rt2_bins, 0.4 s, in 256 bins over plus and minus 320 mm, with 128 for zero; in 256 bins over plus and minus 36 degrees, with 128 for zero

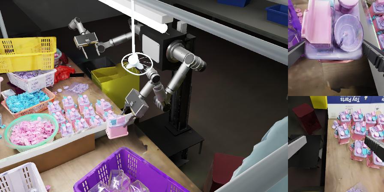R 494 -293 366, -1 77 -64, 100 2 0, 92. L 618 403 283, 61 -14 -78, -16 -99 5, 77. Base. Camera 1150 1493 1278, -43 -70 -56, -85 53 0

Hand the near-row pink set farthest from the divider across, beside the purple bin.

0 128 128 128 128 128 128 0 127 131 77 131 129 128 152 128 128 128
